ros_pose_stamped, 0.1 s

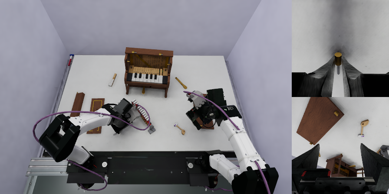R 214 -268 147, 44 21 -87, -64 76 -14, 93. L 187 154 20, 15 -18 -97, -80 -60 -1, 10. Camera -159 19 971, 51 -1 -86, 1 -100 1
right_pose: {position: {x: 0.2144, y: -0.2679, z: 0.1465}, orientation: {x: -0.348, y: 0.903, z: 0.017, w: 0.250}}
right_gripper: {position: 0.0928}
left_pose: {position: {x: 0.1871, y: 0.1538, z: 0.0203}, orientation: {x: 0.887, y: -0.446, z: 0.107, w: 0.049}}
left_gripper: {position: 0.0104}

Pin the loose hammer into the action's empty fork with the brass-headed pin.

right_pose: {position: {x: 0.2146, y: -0.2678, z: 0.1467}, orientation: {x: -0.348, y: 0.903, z: 0.017, w: 0.250}}
left_pose: {position: {x: 0.1861, y: 0.1498, z: 0.0552}, orientation: {x: 0.863, y: -0.490, z: 0.113, w: 0.057}}
left_gripper: {position: 0.0000}
